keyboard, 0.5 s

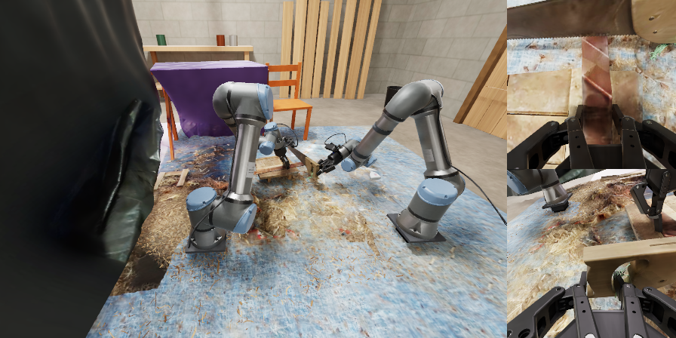R 376 665 1001, -80 50 -34, -24 25 94, 40. L 216 690 1118, 39 91 14, 27 3 -96, 42. Camera 780, 0 54 84, 100 0 0

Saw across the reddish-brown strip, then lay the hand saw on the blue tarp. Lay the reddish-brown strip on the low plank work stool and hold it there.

R> d6 r3 s16 k1 j1 x40 L> x41
